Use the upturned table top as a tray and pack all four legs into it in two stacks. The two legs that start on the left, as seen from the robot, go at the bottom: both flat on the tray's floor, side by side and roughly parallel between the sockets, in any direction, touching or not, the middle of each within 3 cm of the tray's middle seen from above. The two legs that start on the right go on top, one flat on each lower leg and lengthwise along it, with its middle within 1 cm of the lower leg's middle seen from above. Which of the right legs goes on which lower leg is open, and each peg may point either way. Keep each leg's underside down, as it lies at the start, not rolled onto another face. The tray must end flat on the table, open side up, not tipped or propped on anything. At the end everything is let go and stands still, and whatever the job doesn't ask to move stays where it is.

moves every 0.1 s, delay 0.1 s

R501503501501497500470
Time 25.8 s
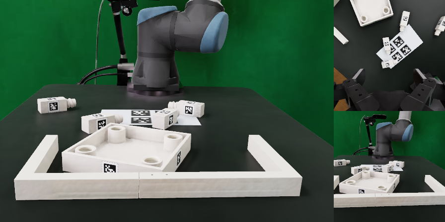C515 R500483437502600503419500559085

R502506502501495500470
R505520507504483501470
R509534512507472502490
R513550517510458503484
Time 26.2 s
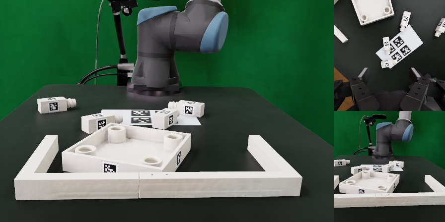C515 R500484438501600504416499555064

R516563522513448503500
R518571524514441504500
R519576526516437504500
R520579528516434504500
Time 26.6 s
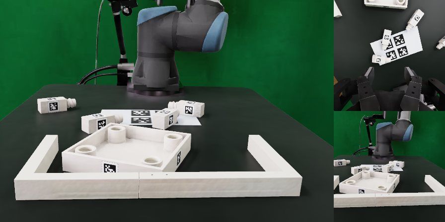C515 R504497442495599512402493518055

R520580528516433504500
R520580529517433504500
R520580529517433504500
R520578528517434504500
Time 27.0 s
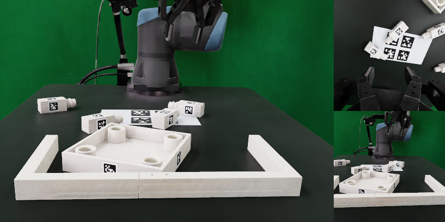C515 R508516448483597518408491463055

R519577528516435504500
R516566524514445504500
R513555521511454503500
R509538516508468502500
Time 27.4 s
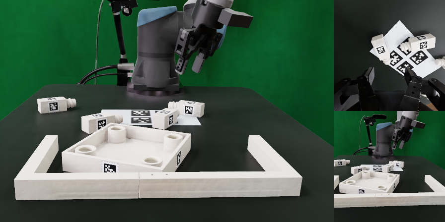C515 R513533453470594518440496420055

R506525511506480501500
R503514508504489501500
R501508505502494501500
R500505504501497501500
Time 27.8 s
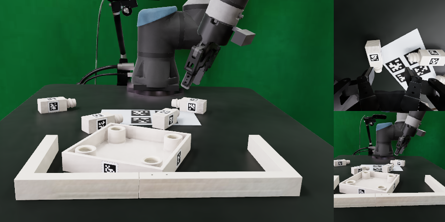C515 R515540455465592516457499410055

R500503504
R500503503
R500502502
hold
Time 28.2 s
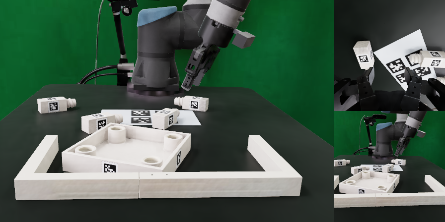C515 R515541456464592515459499409055

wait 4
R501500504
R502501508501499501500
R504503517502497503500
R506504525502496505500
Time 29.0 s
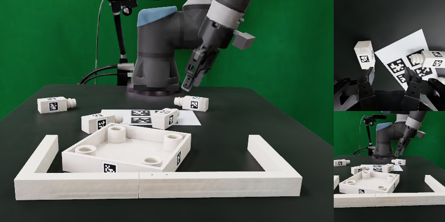C515 R515542457464592516460500409055

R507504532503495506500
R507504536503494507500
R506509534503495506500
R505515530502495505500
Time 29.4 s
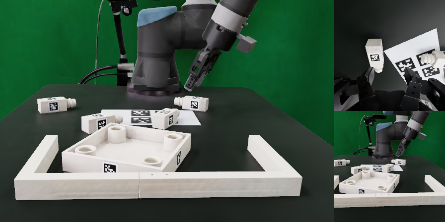C515 R517543464459590516463500407055

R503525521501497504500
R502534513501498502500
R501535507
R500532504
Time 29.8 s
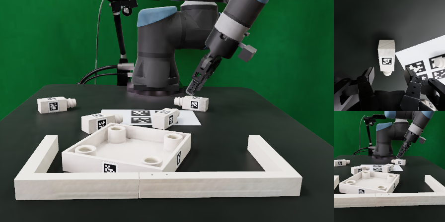C515 R518548470456588516466500406055

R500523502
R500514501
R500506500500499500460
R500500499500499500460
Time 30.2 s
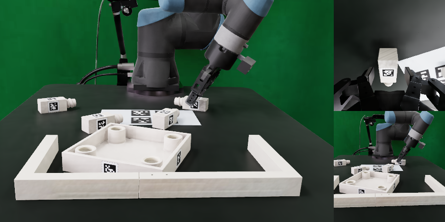C515 R518554470455588516466500406055

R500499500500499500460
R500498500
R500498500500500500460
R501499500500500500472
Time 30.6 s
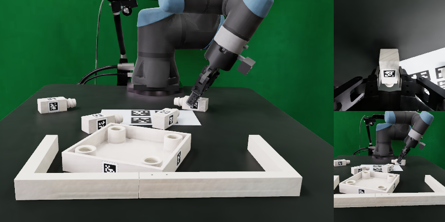C515 R518554470455588516466500406028

R501499499500500500472
R501499499500500500472
hold
R500494499
R500490499
R500479499
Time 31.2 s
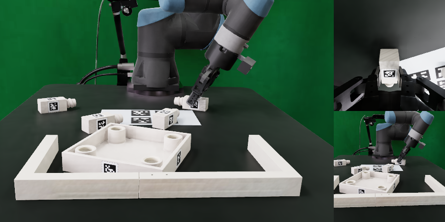C515 R518554470455588517466501406028

R500470500
R498465493499503500490
R496462486499507500490
R489469463499518500490
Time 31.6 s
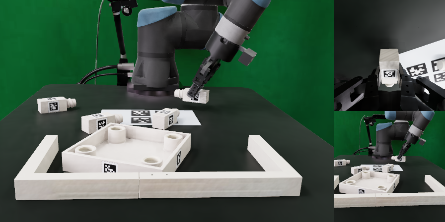C515 R518548470455588517466500406028

R483476443500529500490
R476485421500540500490
R471492406500547500490
R467497396500552500490
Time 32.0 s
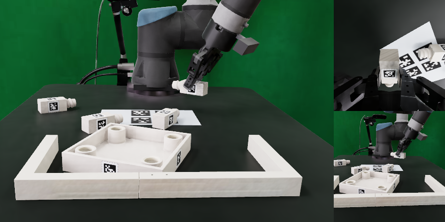C515 R515541458459588525447500415028

R465499390500555500490
R464501387501556500490
R464502386501557500490
R464502385501557500490
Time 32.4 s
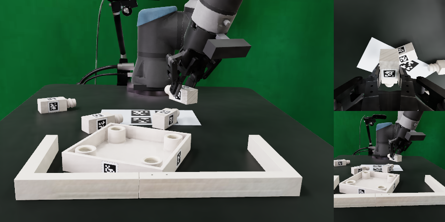C515 R507540432474588540416500446028

R464502385501557500490
R464502387501556500490
R465503389501555500490
R469503405500547500490
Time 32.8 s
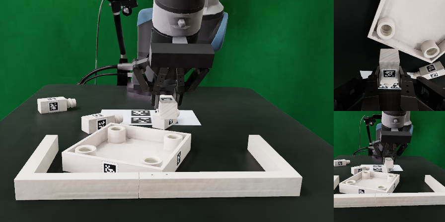C515 R499540404495588547400500490028

R474503421500539500490
R481503446500527500490
R487503466501517500490
R492502482501510500490
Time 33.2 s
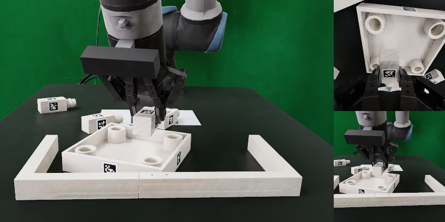C515 R493540384511588546403500524028

R495502491501505500490
R497502496
R497502498
R498502500
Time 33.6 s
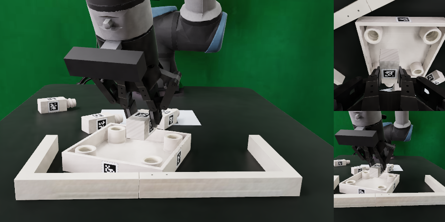C515 R492540381514588546404500530028

R498502500
hold
hold
hold
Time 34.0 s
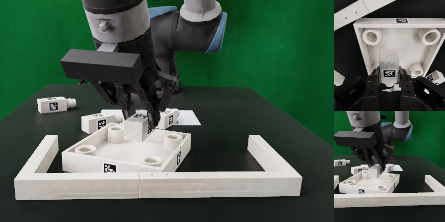C515 R492541381514588546405500530028

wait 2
R503508504
R505516507
R505525507
R504531506
R504531504
R503529502
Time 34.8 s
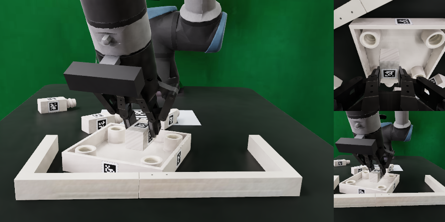C515 R492545382514588546405500530028

R502522501
R502516500
R502510500
R502506500
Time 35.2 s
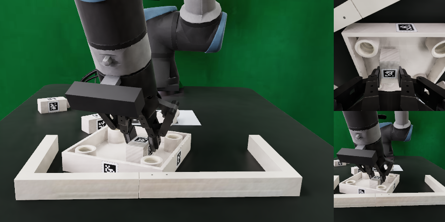C515 R492551382514588546405500530028

R502504500500500500514
R502503500500500500512
R502502500500500500512
R502501500500500500512
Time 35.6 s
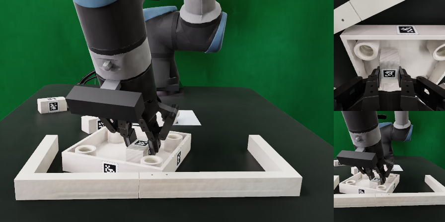C515 R492552382514588546405500530030

R501500500500500500507
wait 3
R500495500
R500490500
R500479500
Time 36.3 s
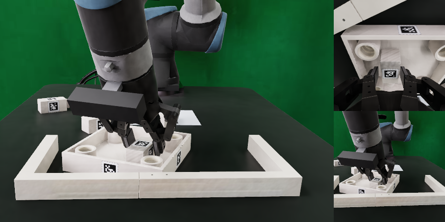C515 R493552382514588546405500530040

R500469500
R501463507498501501500
R502460514496501501500
R505467538490504504515
